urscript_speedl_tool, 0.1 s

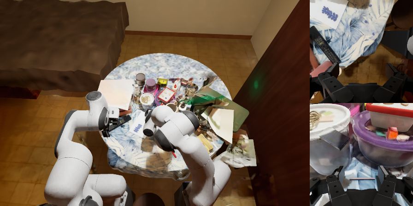R 0 1216 730, 13 54 83, 99 1 -16, 61. L -277 953 445, 0 100 -4, 3 -4 -100, 85. Camera 1250, 0 83 56, 100 0 0

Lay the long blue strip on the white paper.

speedl(in_tool([-0.016, 0.003, 0.026, 0.00, 0.00, 0.00]), a=5) # right
rq_move(71) # right
speedl(in_tool([0.000, 0.000, 0.000, 0.00, 0.00, 0.00]), a=5) # left
rq_move(0) # left
